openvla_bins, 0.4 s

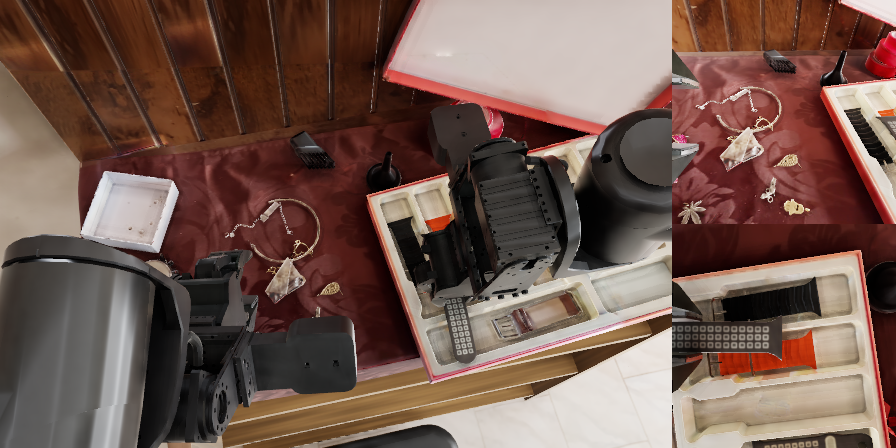R 127 71 616, 0 40 92, 99 -13 6, 24. L -96 56 571, 11 -29 95, 8 96 28, 41. Camera 627, 0 -43 -90

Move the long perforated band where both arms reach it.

128 130 132 128 128 128 89 167 145 129 109 125 222 95
